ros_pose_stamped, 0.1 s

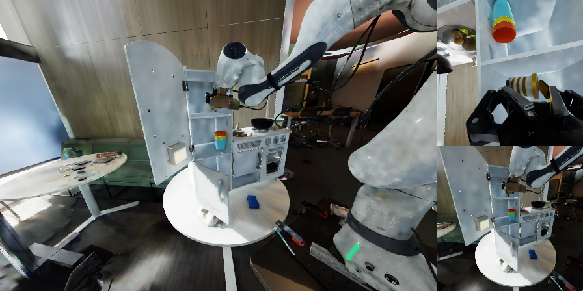R 635 192 653, 84 -23 -50, 33 94 12, 67. Camera -32 533 669, 84 -44 -32, -47 -88 -3
pose: {position: {x: 0.6353, y: 0.1921, z: 0.6535}, orientation: {x: 0.175, y: 0.848, z: -0.032, w: 0.500}}
gripper: {position: 0.0669}

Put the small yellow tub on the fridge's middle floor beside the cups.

pose: {position: {x: 0.6238, y: 0.1949, z: 0.6536}, orientation: {x: 0.176, y: 0.848, z: -0.031, w: 0.499}}
gripper: {position: 0.0271}
